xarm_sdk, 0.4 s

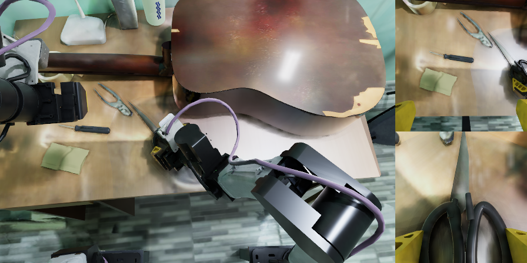R 308 68 13, 56 56 -60, 70 -71 -1, 67. L 288 257 271, 42 2 -91, 6 -100 0, 88. Camera 54 8 716, 37 -2 -93, -3 -100 2
right.set_servo_cartesian([308.5, 68.2, 12.8, -178.8, -52.8, 43.4])
right.set_gripper_position(602)
left.set_servo_cartesian([287.6, 256.8, 270.5, 179.8, -25.2, 3.8])
left.set_gripper_position(792)

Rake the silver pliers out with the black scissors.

right.set_servo_cartesian([276.2, 26.8, 15.6, -180.2, -54.9, 41.3])
right.set_gripper_position(451)
left.set_servo_cartesian([320.6, 241.4, 228.7, 179.8, -26.0, 17.3])
left.set_gripper_position(713)
